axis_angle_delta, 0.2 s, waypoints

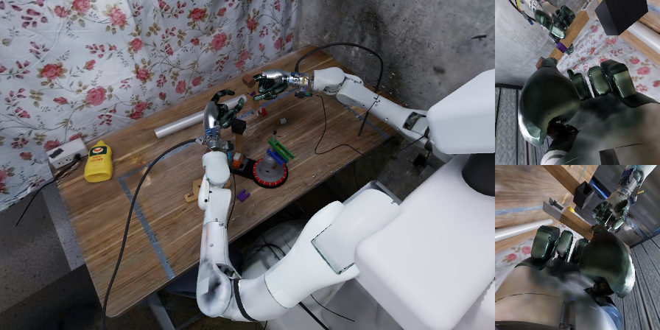R 580 -7 303, -10 99 -2, -99 -10 3, 16, tips 44 -143 241, 43 -169 240, 37 -138 147, 59 -137 142, 72 -143 123. L 574 61 336, 12 -99 2, 99 12 -3, 33, tips -34 150 231, -32 193 230, -9 153 138, 12 156 132, 27 165 118. Camera -57 482 1002, 47 -35 -81, -59 -80 0

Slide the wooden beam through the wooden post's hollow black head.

right position: 0.0 0.2 -0.1; rotation: 0.67 0.70 -0.23 0.4; gripper: 0.0
left position: 0.0 -0.2 0.1; rotation: 0.78 -0.57 0.25 0.6; gripper: 3.6; thumb: 0.0 0.0 0.0; index: 0.0 0.0 0.0; ring: 0.0 0.0 0.0
